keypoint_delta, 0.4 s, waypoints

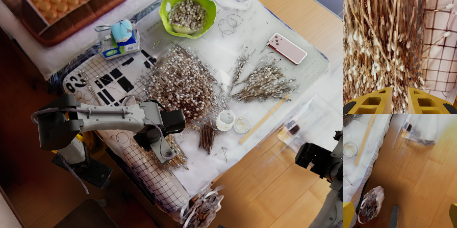R 397 779 172, 19 90 39, 89 1 -45, 94. L -67 1020 297, -4 100 -1, -78 -4 -63, 14. Camera 1088, 0 93 37, 100 0 0

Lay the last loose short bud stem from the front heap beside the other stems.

R500500500 L505509498502501497509499502
